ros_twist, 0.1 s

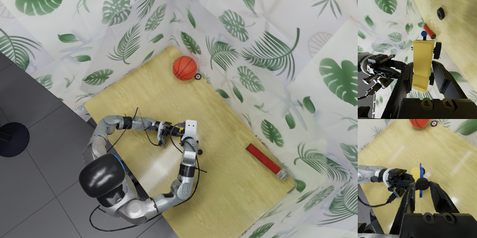R 374 16 158, 29 55 -78, 74 -64 -18, 26. L 364 32 98, 57 -82 4, 51 32 -80, 34. Camera 163 -205 1370, 18 23 -96, 79 -62 0

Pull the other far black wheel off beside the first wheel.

right_twist: {linear: {x: -0.020, y: -0.128, z: -0.056}, angular: {x: -0.22, y: 0.02, z: -0.11}}
right_gripper: {position: 0.000}
left_twist: {linear: {x: 0.000, y: 0.000, z: 0.000}, angular: {x: 0.00, y: 0.00, z: 0.00}}
left_gripper: {position: 0.000}
